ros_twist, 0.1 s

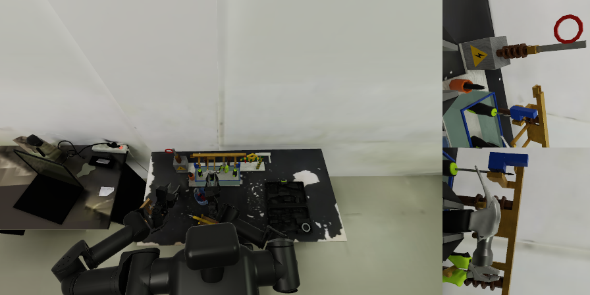R 457 0 166, 100 -1 -3, -1 -99 11, 27. L 393 208 201, 83 -26 -50, -30 -95 0, 45. Camera 44 -28 1300, 46 -3 -89, -6 -100 0

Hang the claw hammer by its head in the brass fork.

right_twist: {linear: {x: 0.051, y: 0.003, z: -0.004}, angular: {x: -0.10, y: 0.01, z: 0.01}}
right_gripper: {position: 0.000}
left_twist: {linear: {x: 0.000, y: 0.000, z: 0.000}, angular: {x: 0.00, y: 0.00, z: 0.00}}
left_gripper: {position: 0.046}
